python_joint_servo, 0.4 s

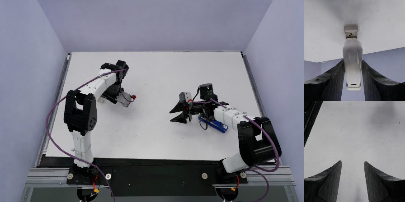R joints 14 87 43 -3 -73 -45, 255 -79 117, -5 97 -23, 100 5 -2, 42. L joints -18 118 96 -70 -20 96, 398 271 92, 8 34 -94, -91 41 7, 28. Camera -157 10 951, 51 1 -86, -1 -100 -1
right.servo_j([0.248, 1.521, 0.743, -0.049, -1.268, -0.786])
right.gripper.move(0.042)
left.servo_j([-0.310, 2.052, 1.679, -1.229, -0.348, 1.681])
left.gripper.move(0.028)

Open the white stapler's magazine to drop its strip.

right.servo_j([0.248, 1.514, 0.738, -0.029, -1.323, -0.775])
left.servo_j([-0.322, 2.051, 1.640, -1.176, -0.366, 1.655])
left.gripper.move(0.000)
